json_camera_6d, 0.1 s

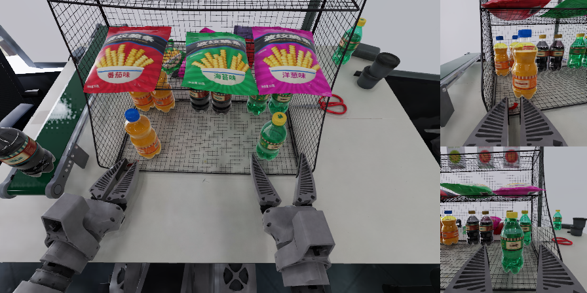R 130 29 462, -3 -81 59, 100 -2 2, 101. L -232 48 520, 19 -68 71, 98 17 -10, 23. Camera 494, 0 -53 -85
{"right": {"position": [0.130, 0.029, 0.462], "rotation": [0.002, -0.588, -0.809, 1.000, -0.022, 0.019], "gripper": 0.101}, "left": {"position": [-0.232, 0.048, 0.520], "rotation": [0.052, -0.719, -0.693, 0.981, 0.166, -0.098], "gripper": 0.023}}

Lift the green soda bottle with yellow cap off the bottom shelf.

{"right": {"position": [0.130, 0.029, 0.462], "rotation": [0.002, -0.588, -0.809, 1.000, -0.023, 0.019], "gripper": 0.102}, "left": {"position": [-0.232, 0.047, 0.521], "rotation": [0.054, -0.719, -0.693, 0.981, 0.166, -0.097], "gripper": 0.024}}
